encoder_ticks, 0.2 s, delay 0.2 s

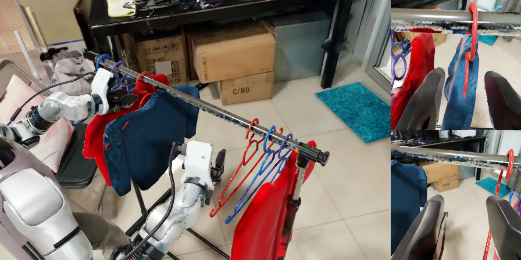R joints 4 -41 -20 -19 47 31 23, 337 -232 193, 93 35 -14, 35 -94 -2, 37. L joints -34 36 -21 -22 -70 47 59, 388 115 173, 94 2 -34, 2 -100 0, 40. Camera -54 -559 735, 53 51 -68, 64 -77 -7
2095,1584,1823,1829,2579,2399,2309,37,1665,2454,1810,1799,1251,2581,2714,40

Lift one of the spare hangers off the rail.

2002,1733,1924,1937,2420,2308,2095,36,1847,2664,2018,1560,1085,2624,2546,42
